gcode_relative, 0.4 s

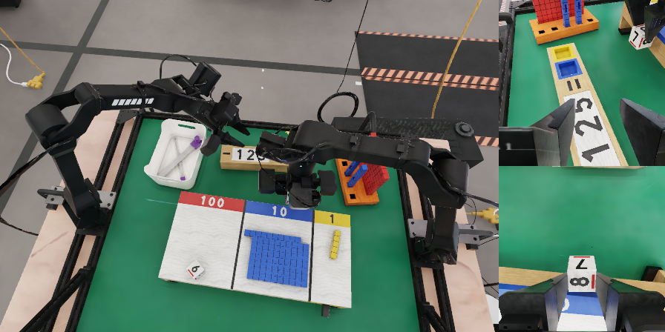R 93 -80 96, -13 0 -99, 7 -100 0, 29. L 231 66 136, -22 -82 -54, -97 26 0, 36. Camera -198 21 824, 45 3 -89, 9 -100 2

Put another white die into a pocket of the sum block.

T1 G91 G1 X27.2 Y5.2 Z-1.8 A-0.3 B0.9 C-19.1 S0.0
